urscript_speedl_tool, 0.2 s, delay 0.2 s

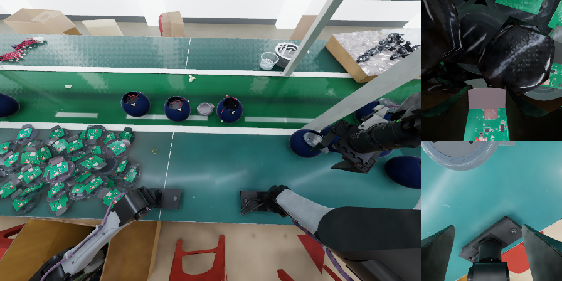R 387 386 104, 14 98 13, 69 0 -73, 76. L -545 950 -324, -29 92 -28, -68 0 73, 38. Camera 1145, 0 92 39, 100 0 0

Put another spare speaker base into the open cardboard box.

speedl(in_tool([0.000, 0.000, 0.000, 0.00, 0.00, 0.00]), a=5) # right
rq_move(31) # right
speedl(in_tool([-0.004, -0.001, 0.002, 0.00, 0.00, 0.00]), a=5) # left
rq_move(32) # left
